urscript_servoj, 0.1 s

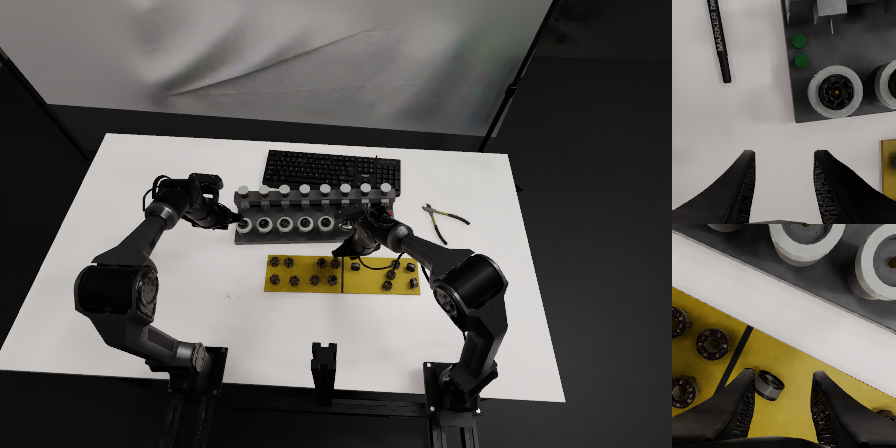R joints 38 107 -68 -5 43 13, 317 -69 88, 22 10 -97, 46 -89 1, 33. L joints 0 92 -60 -2 50 3, 339 301 139, 25 -1 -97, -4 -100 0, 33. Camera -131 -20 983, 50 1 -86, 6 -100 2
servoj([0.6705, 1.8743, -1.1851, -0.0866, 0.7548, 0.2207]) # right
rq_move(170) # right
servoj([-0.0073, 1.6127, -1.0558, -0.0401, 0.8770, 0.0576]) # left
rq_move(170) # left

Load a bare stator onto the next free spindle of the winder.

servoj([0.6521, 1.7926, -0.9926, -0.1240, 0.6306, 0.3049]) # right
rq_move(172) # right
rq_move(171) # left
